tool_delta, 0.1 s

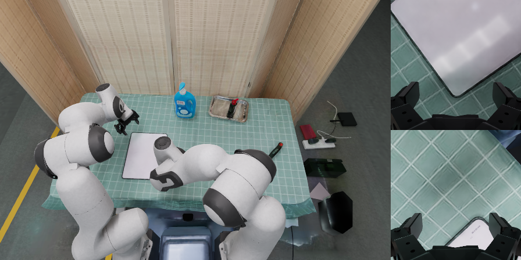R -111 1107 418, 1 100 -1, -74 0 -67, 78. L -343 1087 680, 20 98 -7, -62 7 -78, 85. Camera 1189, 2 85 53, 100 -2 0

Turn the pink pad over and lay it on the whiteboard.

R541466497500499508501 L542493489509521492499
